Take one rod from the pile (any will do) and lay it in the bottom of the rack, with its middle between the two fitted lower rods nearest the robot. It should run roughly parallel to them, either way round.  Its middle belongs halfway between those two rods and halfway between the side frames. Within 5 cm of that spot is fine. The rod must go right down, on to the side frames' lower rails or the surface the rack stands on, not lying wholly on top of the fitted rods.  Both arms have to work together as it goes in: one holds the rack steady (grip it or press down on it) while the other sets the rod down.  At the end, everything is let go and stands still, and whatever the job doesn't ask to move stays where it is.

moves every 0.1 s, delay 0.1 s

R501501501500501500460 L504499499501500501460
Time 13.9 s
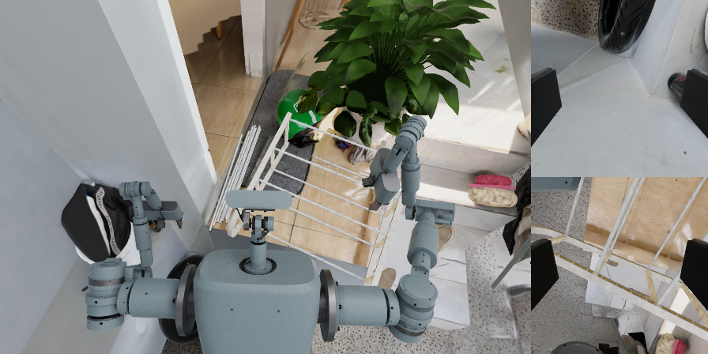C559 R588743375500600499503501600088e624742361 L389815377500600497400500501088e380797317

R501502503500501500460 L507498498502500502460
R504506508500503500465e524493491 L517495496503500504460
R507510513500505500483e532491488 L525493495504500506462
R514515520500509499492 L534491496505500507474
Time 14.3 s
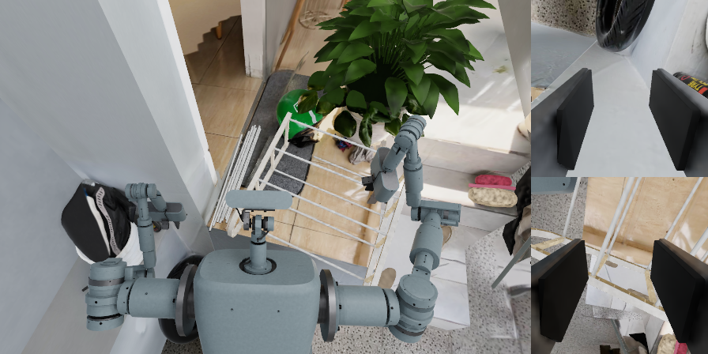C559 R589746378500600499507501600040e630741358 L396813375494600501400494501023e384797318

R515519527500512500500 L540489496505500508491
R518522530500513500500 L545487499506500509500
R519524531500513500500 L548486502506501509500
R518525531500514500500 L550485508505501508500
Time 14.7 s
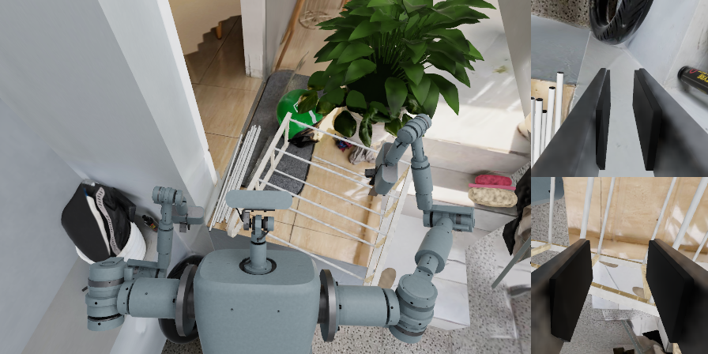C559 R596754391499600500526500597038e637741353 L414808373481598509402481499015e396796322

R517524531500513500500 L550485513505501508500
R515523527500511500500 L547485521504502507500
R513523523500509500500 L545485528503502505500
R510523517499506500500 L540486538501502503500
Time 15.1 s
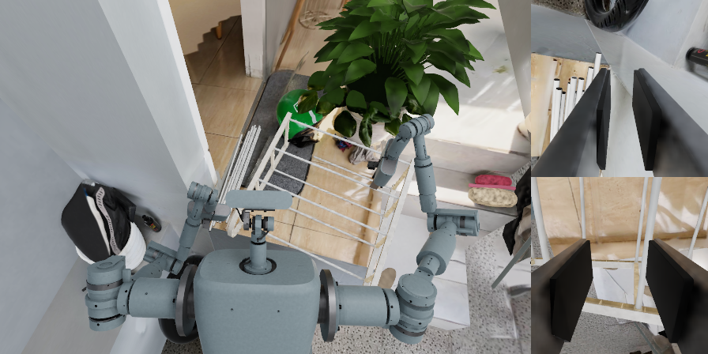C559 R602764403499600501542499591038e640743350 L434802381471595514404471499015e411790332

R508522512499503500500 L537488544499503502500
R505521509 L531491551498503500500
R504520507 L528492556497504498500e516466536
R504519506 L523495559496504497500e510464537
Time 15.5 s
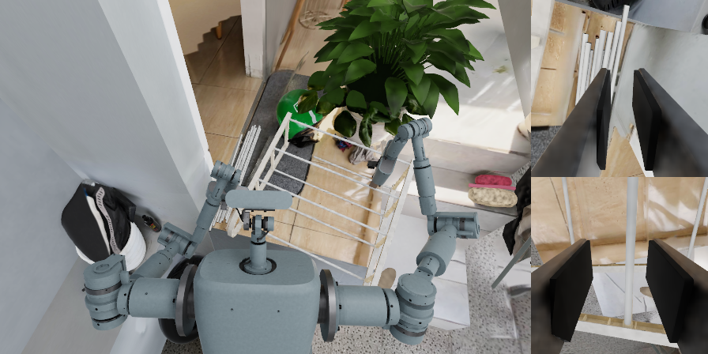C559 R605772407499600501544500590038e641746348 L449798401471595512405470505015e422778345

R504519505 L518497562496504496500
R503515503 L514503559495505495500
R502511503 L512506557495505494500
R501506502 L508511552495504494500
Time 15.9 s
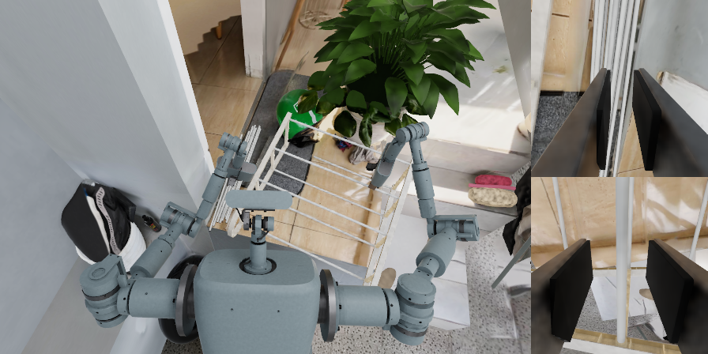C559 R606778409499600500544500590038e642748346 L456800426477597507404476514015e426763358

R501503501 L504515548496504493500
R500502500 L500523538496503492500e492472520
L498527531497503492500e490477517
L498533522498503494500
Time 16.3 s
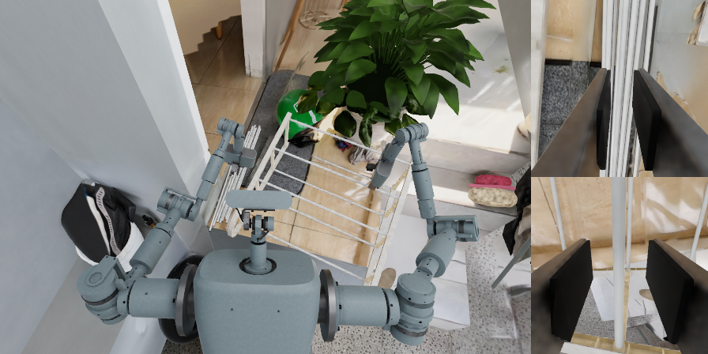C559 R606779409499600500544500590038e642749346 L458809443488599502403488521015e426751366

L502536514499503495500
L504538506499503496500
L505536502499502496500
L504528500499501496500
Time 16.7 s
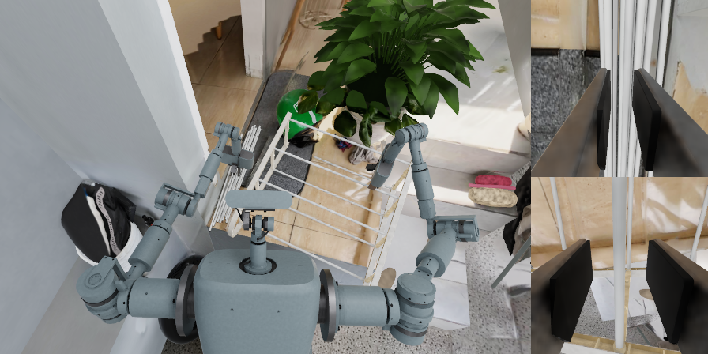C559 R606779409499600500544500590038e642749346 L459823448494600502403493525015e425748368

L503521498
L502512499
L501504500
hold
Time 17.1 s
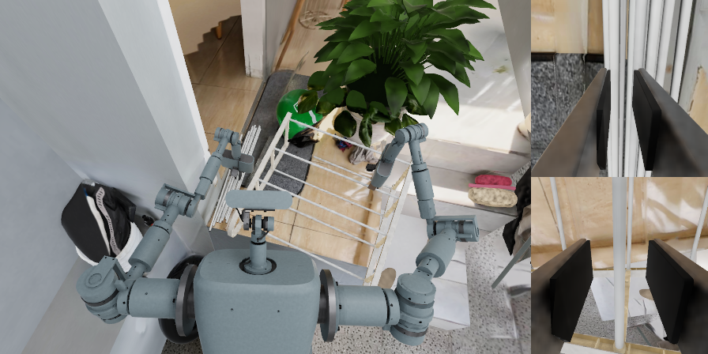C559 R606779409499600500544500590038e642749346 L459829447495600501403495526015e425749367

hold
R501501500 L501504500
R501502500 L502507500
R500506500 L502512500
R500510500 L503514500
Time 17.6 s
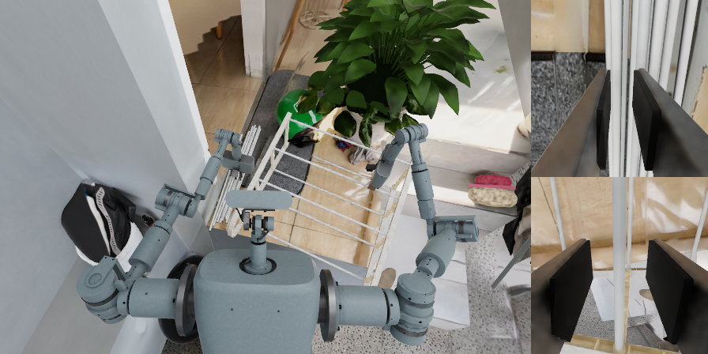C559 R606780409499600500544500590038e642750345 L460832447496600501403495526015e426749367

R501513499500500500493 L502513499
R502514499500500500493 L502512500
R501513499500500500491 L501509500
R501512499500500500493 L500505500
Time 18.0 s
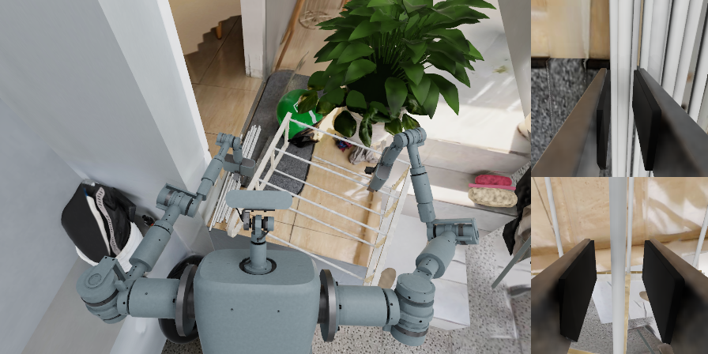C559 R607786409499600500544500590028e642752343 L461837446496600500403496525015e427748367

R501508499 L500503500
R501504499 L500501500
hold
hold
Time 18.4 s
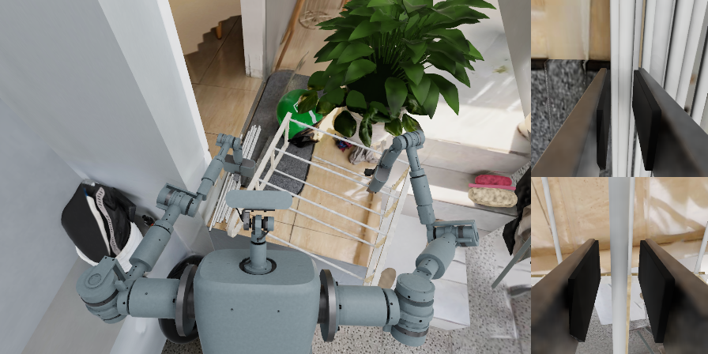C559 R607788409499600500544500590026e643753342 L461838446496600501403496525015e427747367

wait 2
L500501500
L499502500
hold
L499502500
L499502500
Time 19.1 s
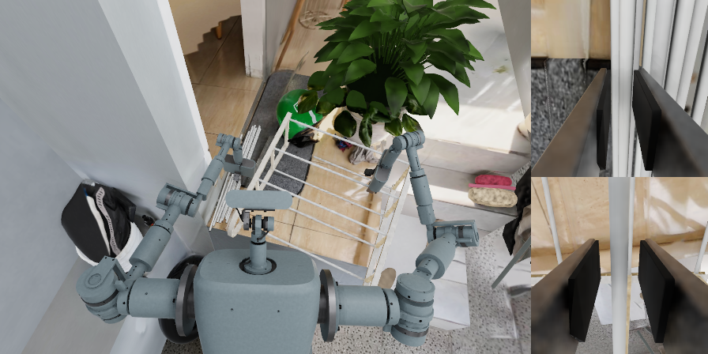C559 R607788409499600500544500590026e643753342 L461838447496600501403496526015e427747367

L499502500
L500502500
L500503500
L500502500
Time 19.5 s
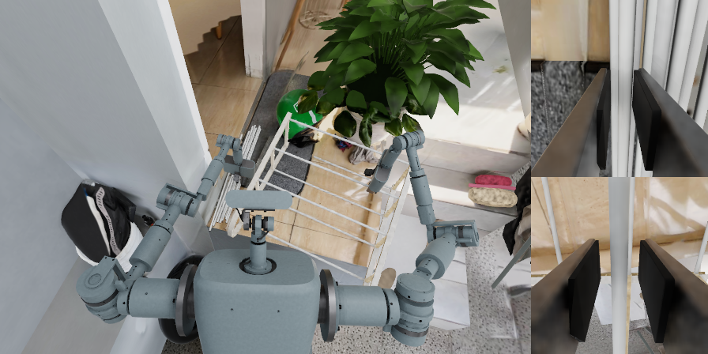C559 R607788409499600500544500590026e643753342 L460839447496600501403496526015e427747367

L500501500
L500502500
L500502500
L500502500
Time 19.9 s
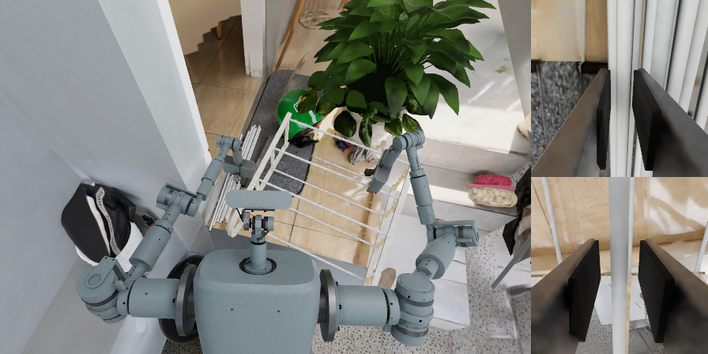C559 R607788409499600500544500590026e643753342 L460840447496600501403496525015e427747368

L500502500
hold
L500502500
L500503500
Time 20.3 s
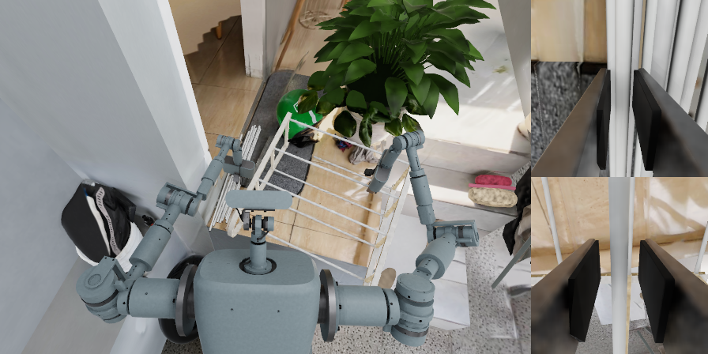C559 R607788409499600500544500590026e643753342 L460840447496600501403496525015e427747368

L500500500
L500500500
hold
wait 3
R500500500500500500474 L500500500500500500485
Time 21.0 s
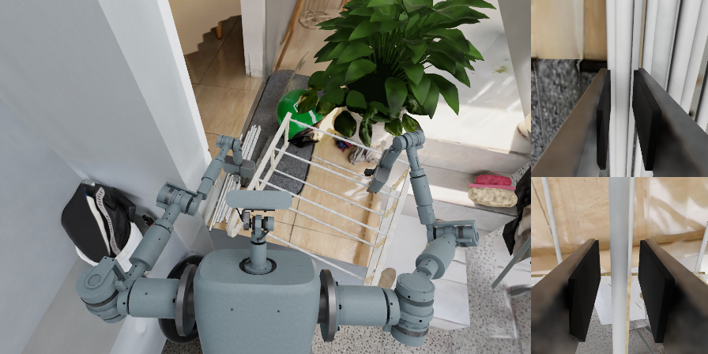C559 R607788409499600500544500590026e643753342 L460840447496600501403496525015e427746368

R500500500500500500474 L500500500500500500485
R500500500500500500491 L500500500500500500493
R500500501500500500493 L500500500500500500493
R500500500500500500494 L500500500500500500493
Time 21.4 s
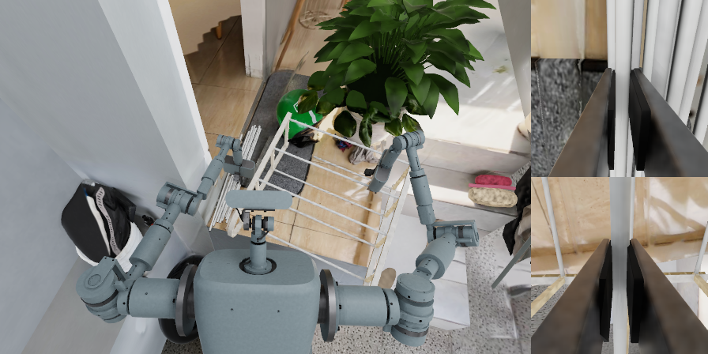C559 R607788409499600500544500590008e643753342 L460840447496600501403496525008e427746368

R500500500500500500494
L500499500
L500497500
L500493500
L501489500
L501487500
L500487501
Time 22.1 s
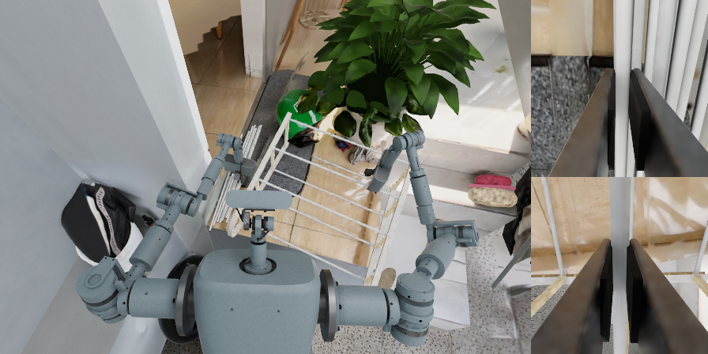C559 R607788409499600500544500590007e643753342 L461836447496600501404496526008e427747367

L500490501
L500493500
L500496500
hold
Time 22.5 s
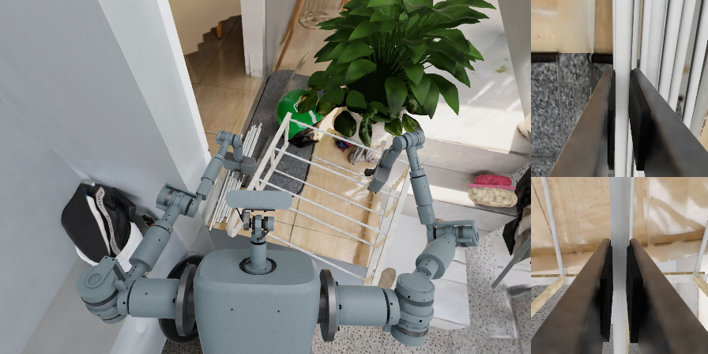C559 R607788409499600500544500590007e643753342 L461833447496600501404496526008e427748367

hold
hold
L498495501500500501493
L496490503500500502493
L494480503500501504493
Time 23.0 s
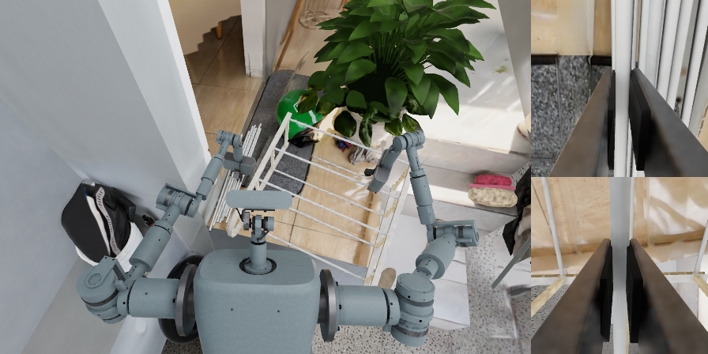C559 R607788409499600500544500590007e643753342 L460832447495600500404495526008e427748367

L492471503501501506493
L490463500503502507493
L491458494504504508493
L493456488507506508493
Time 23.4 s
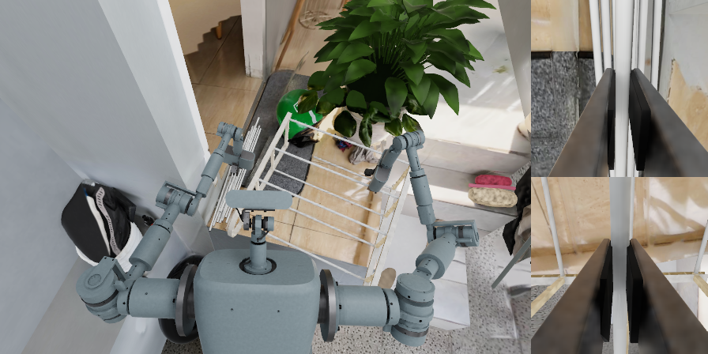C559 R607788409499600500544500590007e643753342 L457815447485599505406484529008e426750367

L494457481508507507493
L496459473509509506493
L499460468511510506493
L503464463511512505493e481527487
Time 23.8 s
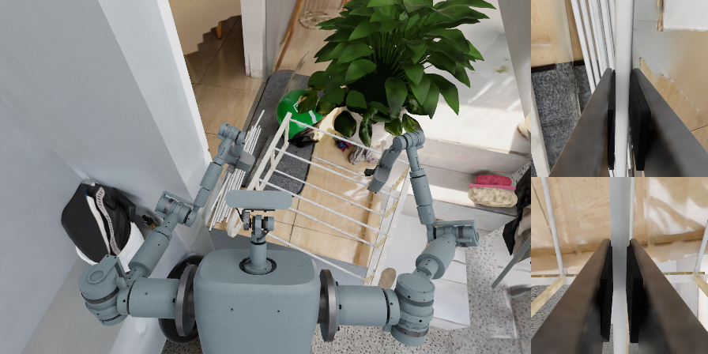C559 R607788409499600500544500590007e643753342 L454797436477595521412471537008e421761361

L505466460511515504493e479522490
L508470459510517504493
L513474458509519504493
L520478460508522504493
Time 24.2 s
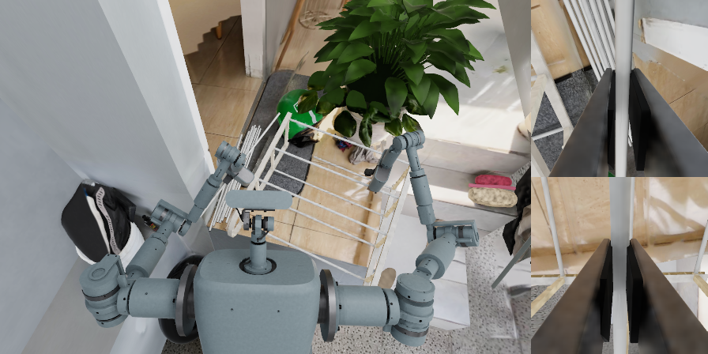C559 R607788409499600500544500590007e643753342 L457785420479590538423461550008e416769357

L524482460506523505493
L529487461505524505493
L534491463505525505493
L538496465504526506493
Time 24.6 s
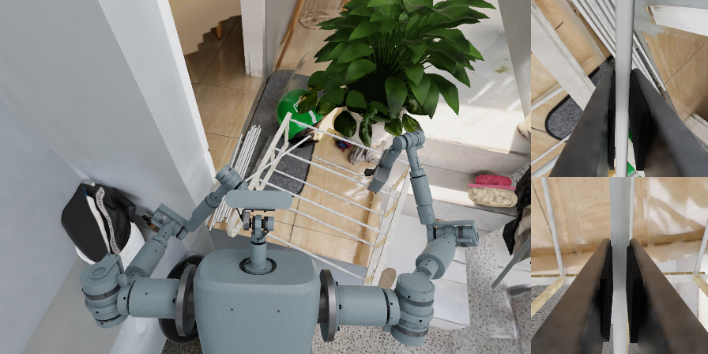C559 R607788409499600500544500590007e643753342 L468778402490584553450449571008e416772355

L540499466503526507493
L543504468504525508493
L546508470504525509493
L548513471504524510493e515494501
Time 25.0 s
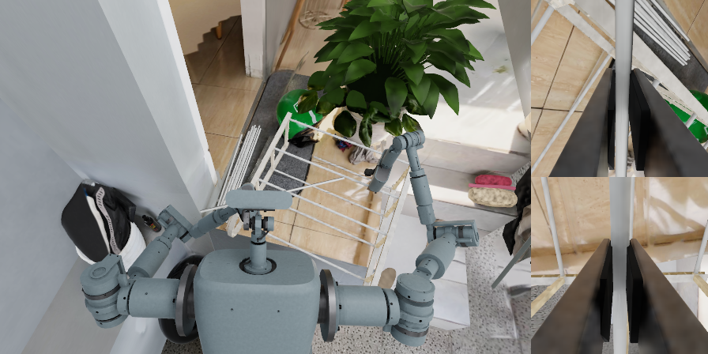C559 R607788409499600500544500590007e643753342 L486780387501581559487442580008e421772353

L549516474505523511493e517493501
L549521478506521512493
L550526480506519512493
L549530484504517510493
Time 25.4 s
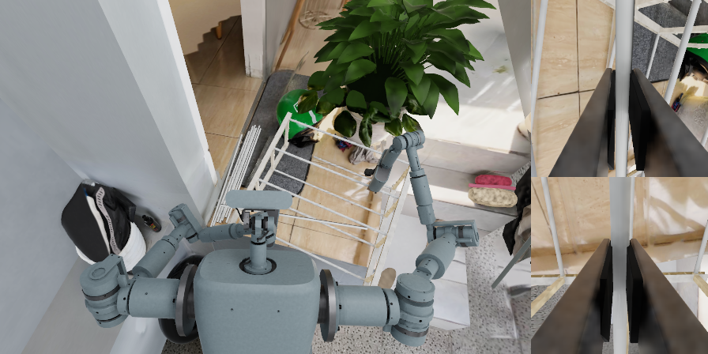C559 R607788409499600500544500590007e643753342 L507789377508577564522436574008e429772350

L549532487503515508493e523509479
L542535493501512505493e516517474
L536539495498510502493
L522541506494507500493
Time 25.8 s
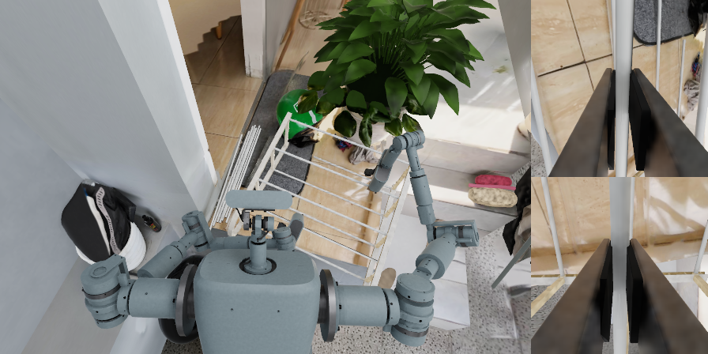C559 R607788409499600500544500590007e643753342 L524801374514575564539436566008e435774344

L512542514492504499493e493520479
L498542521490501499493e488524477
L490544520487499498493
L485539522489498498493
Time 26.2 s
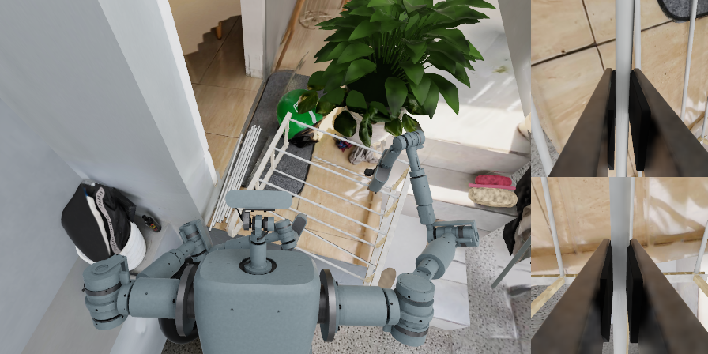C559 R607788409499600500544500590007e643753342 L528820381519584551542446573008e431782337

L484535522491499498493
L488528515493499498493e490512488
L490523509496498499493e496512484
L495520502
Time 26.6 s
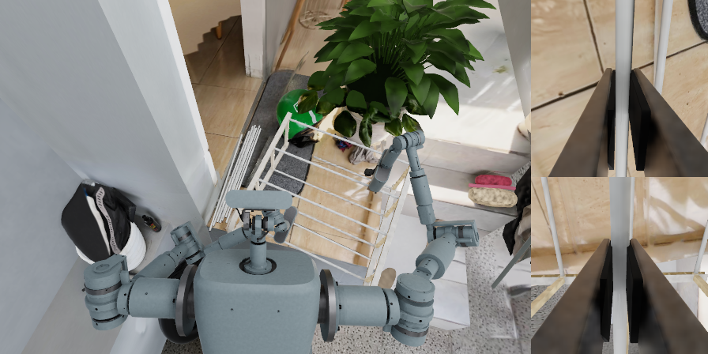C559 R607788409499600500544500590007e643753342 L523832388520588543539452579008e425785336

L498517500500500501493
L499514500
L500512499e505505488
L500508499e506506487
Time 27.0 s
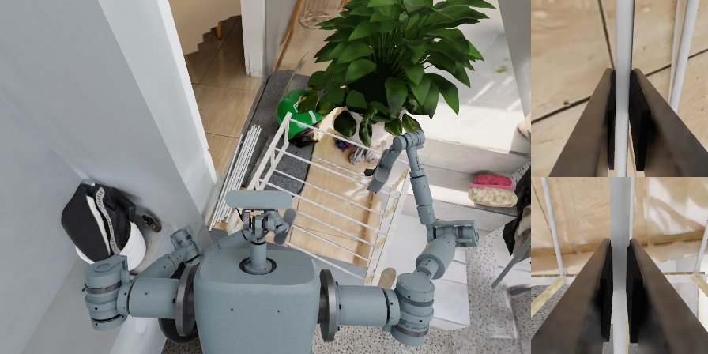C559 R607788409499600500544500590007e643753342 L523838388519588543540453579008e425787333

L499507498
L500504500
L500503500
hold
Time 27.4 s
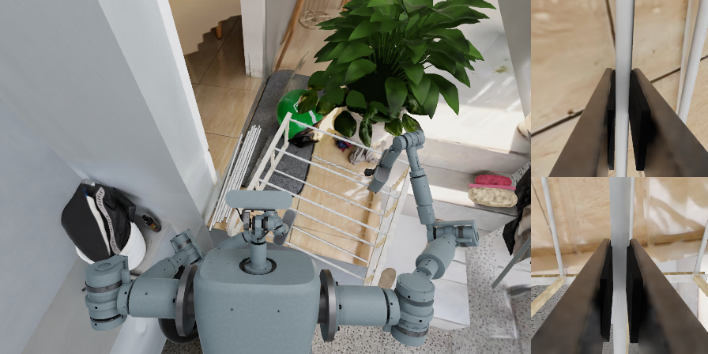C559 R607788409499600500544500590007e643753342 L522840388519588543540453578008e425789330

Le504501496
Le504501496
hold
hold
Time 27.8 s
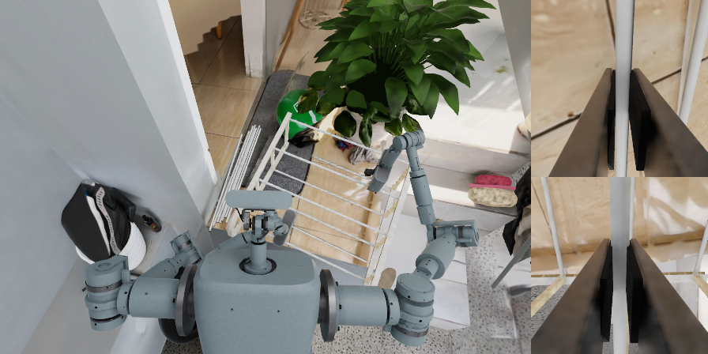C559 R607788409499600500544500590007e643753342 L522841388519588544540453578008e426789329

hold
L500499500500500501523
L500498500500500501523
L500495499500500500512
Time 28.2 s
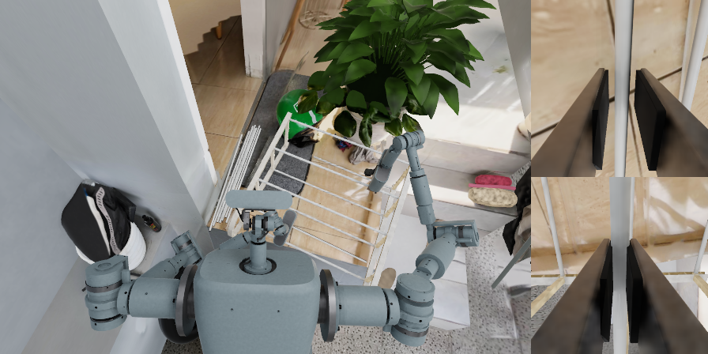C559 R607788409499600500544500590007e643753342 L523841388519588543540453578030e426789329

L499494498
R500500500500500500532 L497482493
R500500500500500500532 L495472488
R500497500500500500519 L495464485
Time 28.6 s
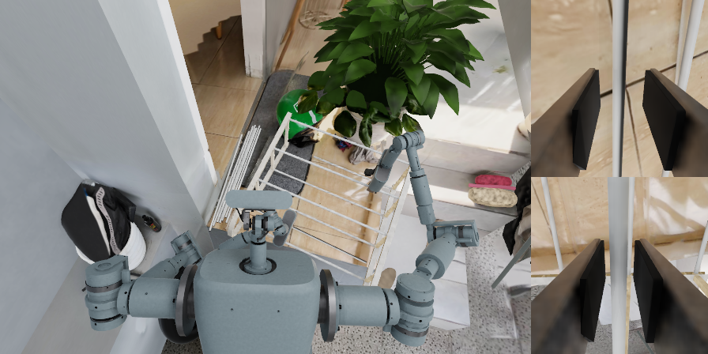C559 R607788409499600500544500590038e643753342 L522833385519588543540453579030e426789329

R500494500 L494459483
R500484500 L494462485
R500475500 L495466488
R500471501 L497479492
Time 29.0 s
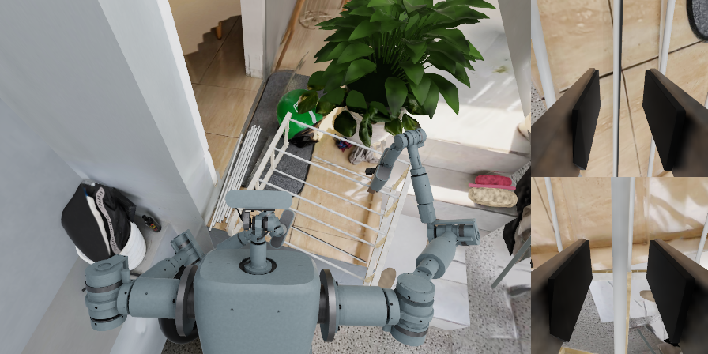C559 R607782408500600500544500590039e642750344 L518819378518588543540454579030e427788330

R499470501 L500488496
R499479502 L500495498
R500489502
R500496500
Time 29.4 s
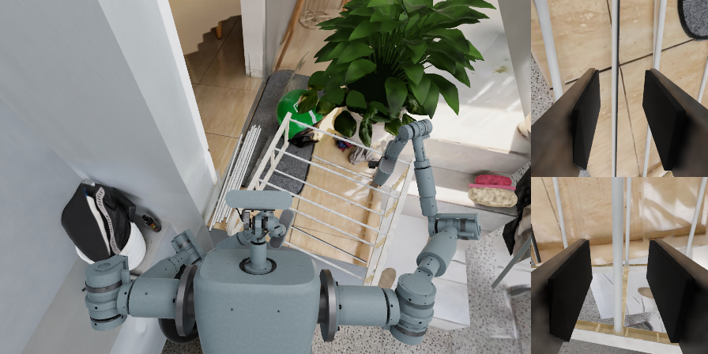C559 R607774409499600500544500590039e642746347 L518816377519588543540453579030e427787331

Le498498505
Le498498505
hold
hold
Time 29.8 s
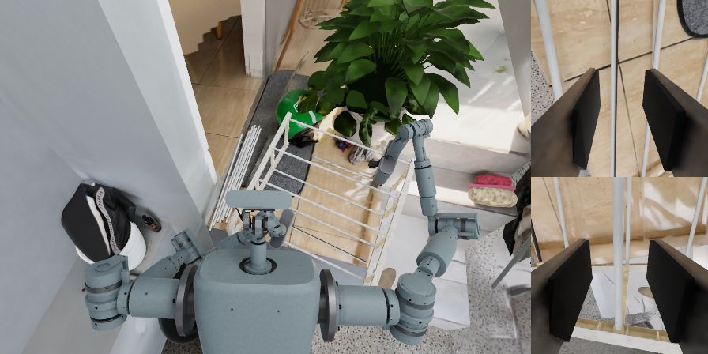C559 R607774409499600500544500590039e642746347 L518815377519588543540453579030e427787331

hold
hold
hold
hold
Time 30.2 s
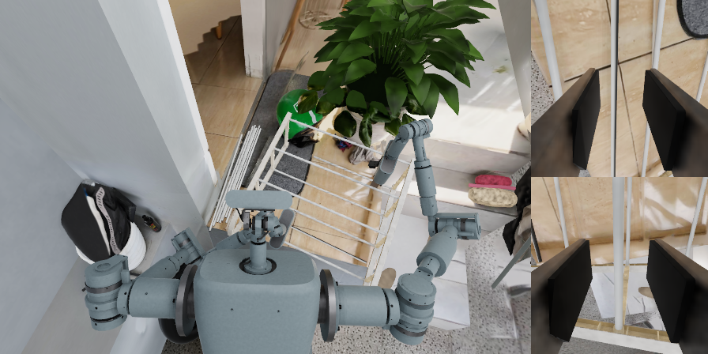C559 R607773409499600500544500590039e642746347 L518815377519588543540453579030e427787331

hold
hold
hold
hold
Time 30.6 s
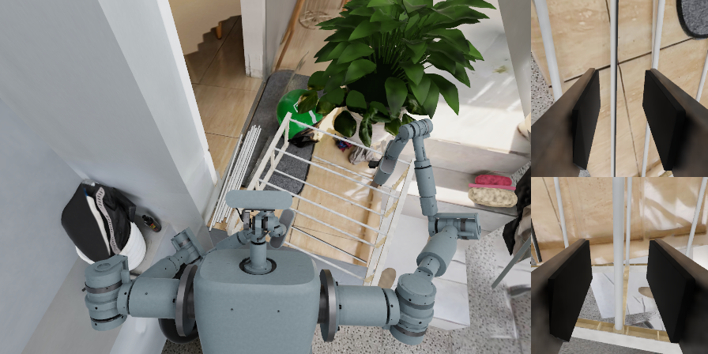C559 R607773409499600500544500590039e642746347 L518815377519588543540453579030e427787331

hold
hold
hold
hold
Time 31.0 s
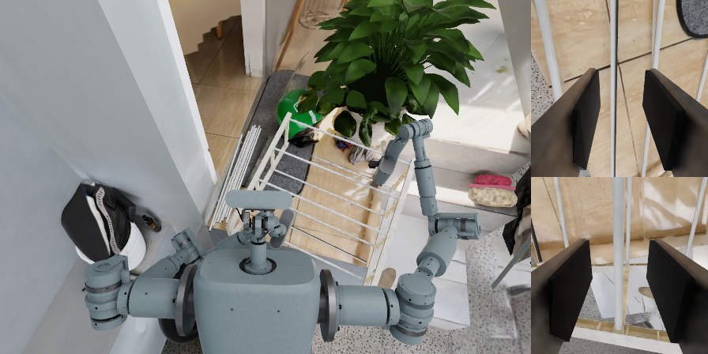C559 R607773409499600500544500590039e642746347 L518815377519588543540453579030e427787331

done
